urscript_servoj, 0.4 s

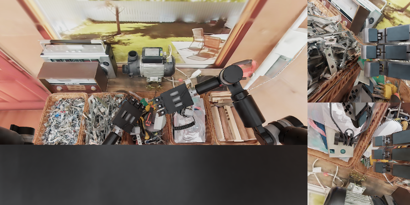R joints 119 -68 -106 -82 -95 -86 90, 361 -113 151, 37 -25 -89, -34 -93 11, 44, tips -112 -62 133, -110 -113 134, -85 -132 134, -63 -152 127. L joints -86 -68 -29 66 -59 61 -99, 374 120 99, 42 39 -82, 88 3 47, 0, tips -114 76 122, -83 77 102, -58 93 107, -37 112 100. Torso joints 109. Base. Head 0 63. Camera 42 0 864, 46 -1 -89, 0 -100 1
servoj([2.0790, -1.1802, -1.8461, -1.4344, -1.6631, -1.5046, 1.5650]) # right
rq_move(156) # right
set_thumb([-0.112, -0.062, 0.133]) # right
set_index([-0.110, -0.113, 0.134]) # right
set_middle([-0.085, -0.132, 0.134]) # right
set_ring([-0.063, -0.152, 0.127]) # right
servoj([-1.4943, -1.1945, -0.5068, 1.1604, -1.0356, 1.0724, -1.7353]) # left
rq_move(255) # left
set_thumb([-0.114, 0.076, 0.122]) # left
set_index([-0.083, 0.077, 0.102]) # left
set_middle([-0.058, 0.093, 0.107]) # left
set_ring([-0.037, 0.112, 0.100]) # left
set_torso([0.109])
set_base([0.000, 0.000, 0.0000])
set_head([0.0001, 1.0992])

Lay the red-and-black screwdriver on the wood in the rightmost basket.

rq_move(158) # right
set_thumb([-0.112, -0.061, 0.134]) # right
set_index([-0.109, -0.112, 0.134]) # right
set_middle([-0.086, -0.133, 0.134]) # right
servoj([-1.4830, -1.1690, -0.5079, 1.2495, -1.0692, 1.0428, -1.6718]) # left
set_thumb([-0.114, 0.075, 0.122]) # left
set_middle([-0.058, 0.093, 0.106]) # left
set_ring([-0.037, 0.112, 0.099]) # left
set_base([0.000, 0.000, 0.0007])
set_head([0.0001, 1.0968])
